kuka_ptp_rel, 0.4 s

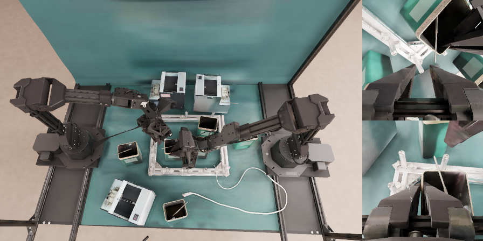R joints 4 14 29 171 10 -173, -42 49 120, -9 83 -54, 99 11 0, 2. L joints 10 -2 21 -23 64 -33, -4 103 165, -33 -19 -93, -55 -76 35, 19. Camera -315 4 979, 45 1 -89, 4 -100 1

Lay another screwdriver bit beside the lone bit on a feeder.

R: GRIP(0.0)
L: PTP_REL {A1 -0.61, A2 0.25, A3 0.41, A4 -1.80, A5 -0.90, A6 1.61}
